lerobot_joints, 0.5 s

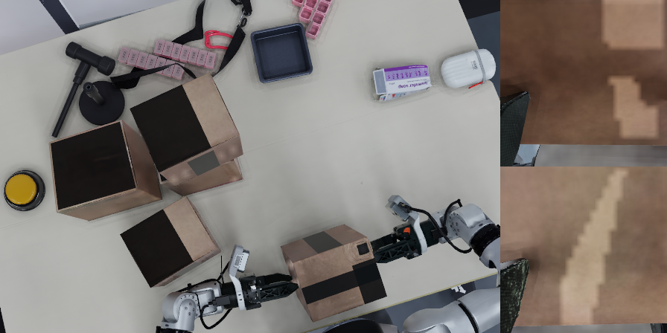R joints -27 -86 49 -4 103 48 70, 161 -118 145, -2 100 -2, 17 -2 -98, 82. L joints -24 62 -26 -9 -110 66 -36, 162 41 140, -13 -99 -5, -18 -2 98, 82. Camera 200 105 1547, 14 -5 -99, -33 -94 0
{"right_j1.pos": -27.5, "right_j2.pos": -85.6, "right_j3.pos": 49.1, "right_j4.pos": -3.9, "right_j5.pos": 103.4, "right_j6.pos": 48.2, "right_j7.pos": 70.1, "right_grip.pos": 100, "left_j1.pos": -24.5, "left_j2.pos": 61.6, "left_j3.pos": -26.2, "left_j4.pos": -8.6, "left_j5.pos": -110.1, "left_j6.pos": 66.2, "left_j7.pos": -35.8, "left_grip.pos": 100}

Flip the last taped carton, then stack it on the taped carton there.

{"right_j1.pos": -24.8, "right_j2.pos": -83.4, "right_j3.pos": 44.4, "right_j4.pos": -4.2, "right_j5.pos": 103.6, "right_j6.pos": 51.6, "right_j7.pos": 67.8, "right_grip.pos": 100, "left_j1.pos": -23.3, "left_j2.pos": 58.4, "left_j3.pos": -22.1, "left_j4.pos": -6.8, "left_j5.pos": -112.4, "left_j6.pos": 70.9, "left_j7.pos": -32.9, "left_grip.pos": 100}
